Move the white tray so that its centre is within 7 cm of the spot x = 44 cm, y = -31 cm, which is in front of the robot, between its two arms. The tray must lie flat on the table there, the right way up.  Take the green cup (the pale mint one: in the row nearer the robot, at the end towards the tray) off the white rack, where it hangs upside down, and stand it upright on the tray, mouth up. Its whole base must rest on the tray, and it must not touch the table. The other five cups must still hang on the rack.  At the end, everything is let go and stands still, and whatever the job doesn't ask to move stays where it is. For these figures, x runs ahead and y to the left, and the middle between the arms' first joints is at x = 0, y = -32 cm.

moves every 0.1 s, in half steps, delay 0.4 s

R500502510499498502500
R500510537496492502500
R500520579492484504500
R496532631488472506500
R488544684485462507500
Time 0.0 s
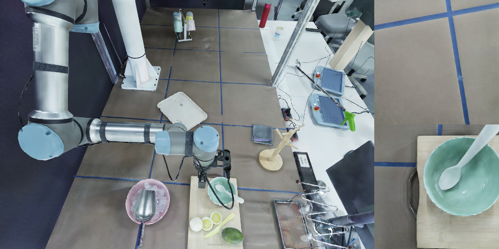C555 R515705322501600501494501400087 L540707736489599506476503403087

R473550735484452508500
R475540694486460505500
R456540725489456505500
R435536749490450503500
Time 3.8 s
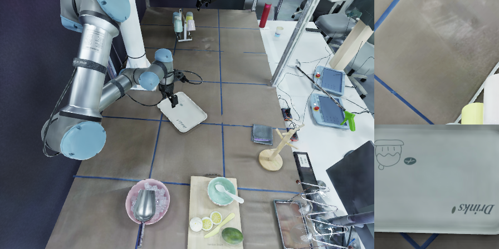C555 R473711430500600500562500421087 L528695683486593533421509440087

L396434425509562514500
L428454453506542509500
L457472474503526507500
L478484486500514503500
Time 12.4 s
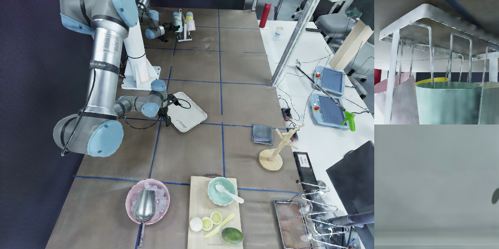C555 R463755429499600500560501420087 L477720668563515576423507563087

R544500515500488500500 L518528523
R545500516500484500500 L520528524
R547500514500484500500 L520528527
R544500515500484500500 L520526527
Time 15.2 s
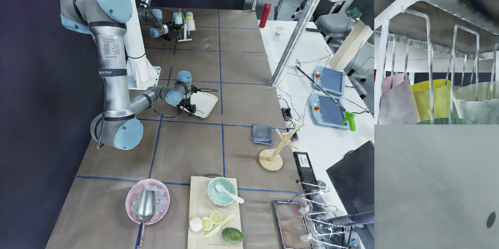C555 R496755447500600500588500453087 L483720675563515576422507563070

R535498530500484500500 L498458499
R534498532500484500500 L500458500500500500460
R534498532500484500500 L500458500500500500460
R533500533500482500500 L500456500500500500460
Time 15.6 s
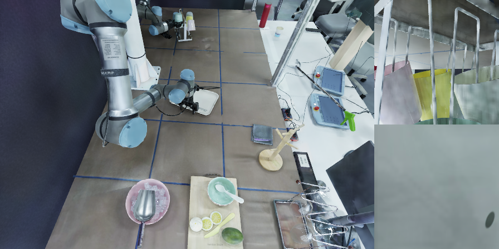C555 R500755451500600500591500459087 L483715675563515576422507563068

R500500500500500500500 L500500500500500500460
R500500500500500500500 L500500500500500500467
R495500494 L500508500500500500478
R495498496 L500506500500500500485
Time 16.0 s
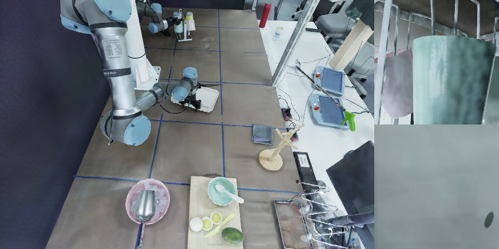C555 R505755456500600500594500466087 L483709675563515576422507562032

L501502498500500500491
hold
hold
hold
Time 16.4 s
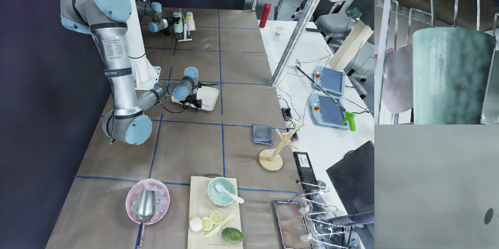C555 R505755456500600500594500466087 L483709675563515576422507562002

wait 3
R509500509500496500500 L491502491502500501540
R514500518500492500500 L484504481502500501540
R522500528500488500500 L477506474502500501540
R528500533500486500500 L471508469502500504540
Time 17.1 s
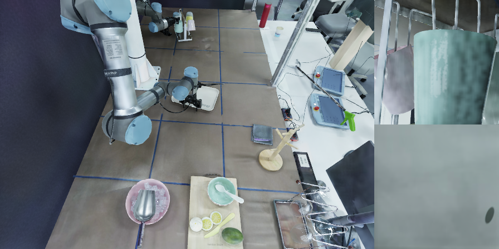C555 R505755456500600500594500466087 L483709675563515576422507562000

R526500532500488500500 L474506471500500503540
R528500533500488500500 L476514472502500504540
R527500534500488500500 L477520474503500502540
R527500537500486500500 L477526474503500502540
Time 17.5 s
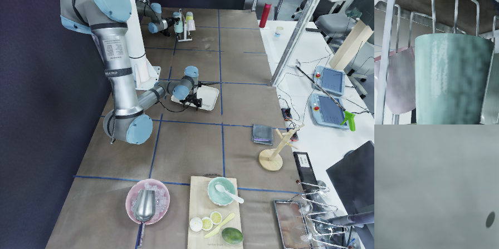C555 R506755457500600500595500469087 L482709673563515577422506563015

R529500538500486500500 L476530472503500502540
R525500533500488500500 L480526476503500502531
R523500536500490500500 L485530484502500504517
R521500540500492500500 L491536491502500504508
